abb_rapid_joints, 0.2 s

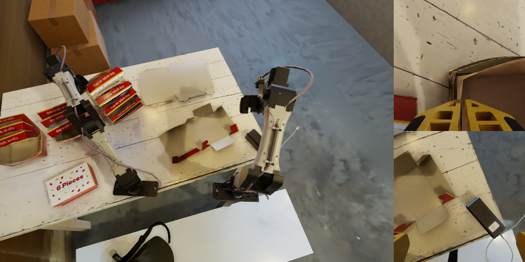R joints -13 77 97 -85 -5 -11, 270 -277 305, 45 -1 -89, -1 -100 0, 94. L joints 37 139 141 -70 11 -13, 458 539 138, 40 7 -91, 69 -67 25, 2. Camera -195 -41 989, 46 0 -89, 3 -100 2
T_ROB_R: MoveAbsJ [-13.2,76.6,97.1,-84.5,-4.9,-11.1], vmax, fine, tool0;
T_ROB_R: g_MoveTo 94.0;
T_ROB_L: MoveAbsJ [37.2,139.3,140.7,-69.6,11.1,-13.1], vmax, fine, tool0;
T_ROB_L: g_MoveTo 1.9;

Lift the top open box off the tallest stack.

T_ROB_L: MoveAbsJ [36.6,137.4,143.4,-70.5,8.5,-12.7], vmax, fine, tool0;
T_ROB_L: g_MoveTo 0.2;
